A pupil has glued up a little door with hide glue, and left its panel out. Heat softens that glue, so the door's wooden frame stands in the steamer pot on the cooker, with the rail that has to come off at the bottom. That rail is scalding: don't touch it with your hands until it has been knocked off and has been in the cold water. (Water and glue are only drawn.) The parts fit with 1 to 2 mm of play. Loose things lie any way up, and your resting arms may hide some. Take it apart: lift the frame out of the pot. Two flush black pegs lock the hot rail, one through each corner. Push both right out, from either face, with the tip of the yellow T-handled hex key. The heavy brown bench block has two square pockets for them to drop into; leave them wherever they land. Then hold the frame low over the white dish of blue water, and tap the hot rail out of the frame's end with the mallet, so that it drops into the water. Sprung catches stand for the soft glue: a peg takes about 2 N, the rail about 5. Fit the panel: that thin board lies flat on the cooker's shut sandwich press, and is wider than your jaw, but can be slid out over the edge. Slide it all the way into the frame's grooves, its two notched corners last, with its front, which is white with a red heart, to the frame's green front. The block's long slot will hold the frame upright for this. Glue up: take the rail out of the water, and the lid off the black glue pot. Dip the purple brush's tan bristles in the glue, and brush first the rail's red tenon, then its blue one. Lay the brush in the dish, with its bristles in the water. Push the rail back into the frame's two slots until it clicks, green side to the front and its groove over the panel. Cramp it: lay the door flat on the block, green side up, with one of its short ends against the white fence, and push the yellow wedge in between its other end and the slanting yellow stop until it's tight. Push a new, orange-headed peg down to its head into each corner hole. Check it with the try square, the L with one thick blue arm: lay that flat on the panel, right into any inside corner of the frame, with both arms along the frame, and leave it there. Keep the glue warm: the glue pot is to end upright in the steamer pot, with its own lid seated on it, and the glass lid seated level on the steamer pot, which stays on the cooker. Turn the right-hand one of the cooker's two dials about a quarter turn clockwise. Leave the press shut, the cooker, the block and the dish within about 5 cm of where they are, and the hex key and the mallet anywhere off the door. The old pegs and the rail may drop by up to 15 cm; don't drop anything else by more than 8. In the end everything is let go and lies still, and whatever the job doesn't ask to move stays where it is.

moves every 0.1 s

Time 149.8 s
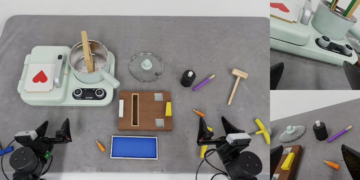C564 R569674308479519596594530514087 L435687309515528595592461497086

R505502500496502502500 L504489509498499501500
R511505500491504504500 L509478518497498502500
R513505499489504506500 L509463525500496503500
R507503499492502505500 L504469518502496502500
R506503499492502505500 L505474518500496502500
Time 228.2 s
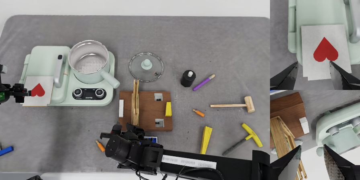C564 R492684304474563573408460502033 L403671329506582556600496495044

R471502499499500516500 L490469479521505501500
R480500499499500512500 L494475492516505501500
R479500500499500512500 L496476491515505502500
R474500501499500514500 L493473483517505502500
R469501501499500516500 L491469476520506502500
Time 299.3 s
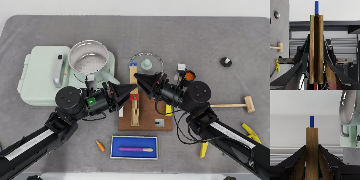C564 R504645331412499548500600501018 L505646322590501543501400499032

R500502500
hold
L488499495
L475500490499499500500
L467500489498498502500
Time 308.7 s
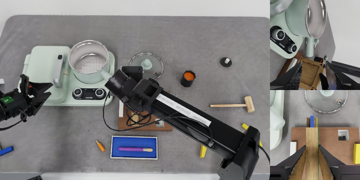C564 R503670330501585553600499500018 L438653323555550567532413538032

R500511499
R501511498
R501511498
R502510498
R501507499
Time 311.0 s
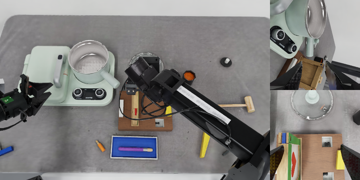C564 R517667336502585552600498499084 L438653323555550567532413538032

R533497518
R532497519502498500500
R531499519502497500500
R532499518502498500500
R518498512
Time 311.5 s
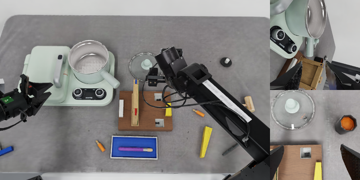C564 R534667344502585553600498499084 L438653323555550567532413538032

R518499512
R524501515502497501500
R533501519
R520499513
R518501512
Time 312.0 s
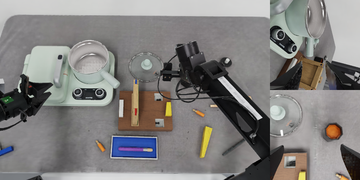C564 R545668350501584554600499500084 L438653323555550567532413538032

R524503514
R532504519
R519501513
R517504512502498500500
R523507515502498500500
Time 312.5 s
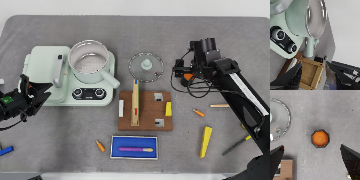C564 R557671356500584554600499500084 L438653323555550567532413538032

R532509519
R520504513
R517506512502497500500
R522508516502498500500
R531512519
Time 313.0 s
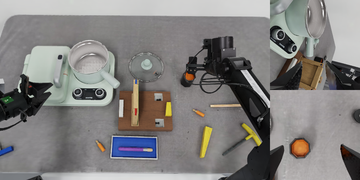C564 R570676362501584555600499499084 L438653323555550567532413538032

R519506513
R517505513503497500500
R522508517503497501500
R531512519503498500500
R518508513
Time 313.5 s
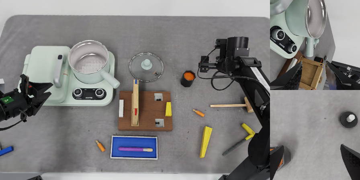C564 R583681368501583556600499499084 L438653323555550567532413538032

R515505514503498500500
R521509517502498501500
R530513519
R519507513
R516506514503498500500
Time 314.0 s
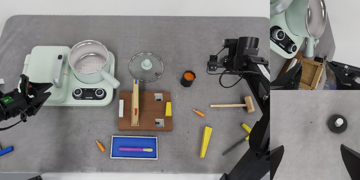C564 R593687373500583556600500500084 L438653323555550567532413538032

R521509518504497500500
R527514518503498499500
R519508513
R512505512502498500500
R512504513503498500500
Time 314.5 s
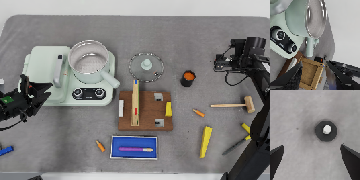C564 R602692378500582557600499501084 L438653323555550567532413538032

R513506511
R512505509
R509502509
R506502508
R505502507
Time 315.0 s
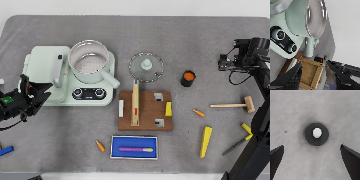C564 R608696381501582558600499500084 L438653323555550567532413538032

R505501507
R505501507
R506502506
R503501505
R501499504
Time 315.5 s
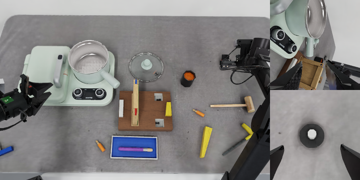C564 R610697382501582558600499500084 L438653323555550567532413538032

R499498504
R499498504
R499498504
R499499503
hold
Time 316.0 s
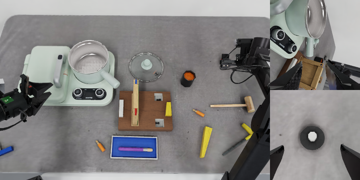C564 R610697383500581559600499501084 L438653323555550567532413538032

hold
hold
hold
R500508506500499501460
R500515511500498500460
R500515509500499500473
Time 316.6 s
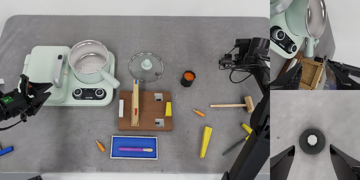C564 R610700385499581559600500503048 L438653323555550567532413538032

R500511508500499500492
R500508509
R500509508
R499508505
R499505504
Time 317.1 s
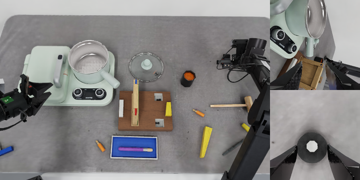C564 R610704388498581559600500504044 L438653323555550567532413538032

R500505504
R500506505
R500507505
R500507504
R500504502
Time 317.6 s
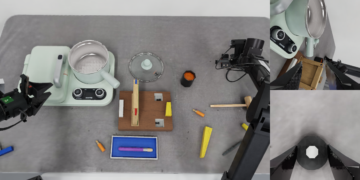C564 R610707390498581559600500504044 L438653323555550567532413538032

hold
hold
hold
R500500500500500500460
R501500500500500500460
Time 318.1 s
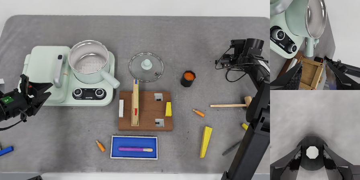C564 R610707391498581559600500504023 L438653323555550567532413538032

R501500500500500500470
R500500500500500500485
R500500500500500500485
R500500500500500500485
R497488498
R493475496
R482467490
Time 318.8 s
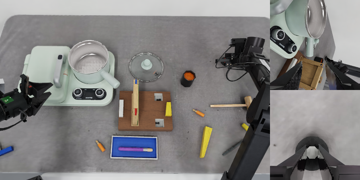C564 R608703389498581559600500504016 L438653323555550567532413538032

R473466486501498500490
R468477482
R468485481499498500490
R472487482
R471487483499499500490
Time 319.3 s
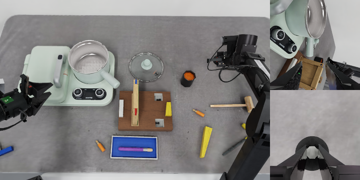C564 R593692382495581559600500508016 L438653323555550567532413538032

R470488482
R470490481500499500490
R470491481
R470492482501499500490
R470493483
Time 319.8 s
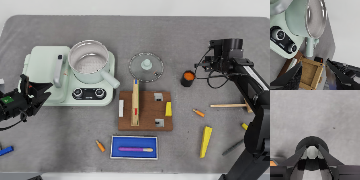C564 R578689374494581558599500511016 L438653323555550567532413538032

R471495484500499500490
R474497485
R477499486501499500490
R483499489
R488500492
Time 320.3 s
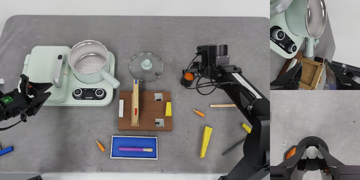C564 R566689367492581558599500514016 L438653323555550567532413538032

R490501494
R492502494
R494500496501500499490
R495500497
R494500496
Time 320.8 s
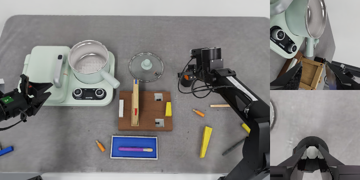C564 R562690365492581558599500514016 L438653323555550567532413538032

R494500496
R495500496
R498499498
R500498499
R501497500
